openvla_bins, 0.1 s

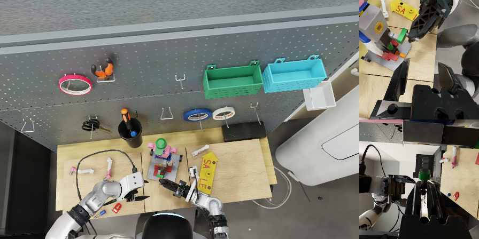R -68 234 1042, -91 -38 14, 0 35 94, 9. L -121 257 1010, 71 16 69, 12 93 -34, 46. Camera 1257, 1 -36 -93

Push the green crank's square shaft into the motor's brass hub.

128 127 128 128 126 130 0 128 128 128 128 128 128 143
